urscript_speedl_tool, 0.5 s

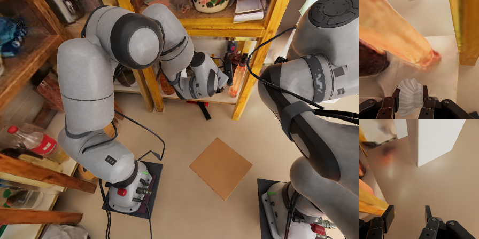R 367 442 429, 37 84 40, 74 -1 -67, 52. L 182 704 654, 43 83 35, -2 39 -92, 37. Camera 783, -8 85 52, 100 9 0

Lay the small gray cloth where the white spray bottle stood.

speedl(in_tool([0.000, 0.000, 0.000, 0.00, 0.00, 0.00]), a=5) # right
rq_move(108) # right
speedl(in_tool([-0.002, -0.016, 0.084, 0.00, 0.00, 0.00]), a=5) # left
rq_move(254) # left
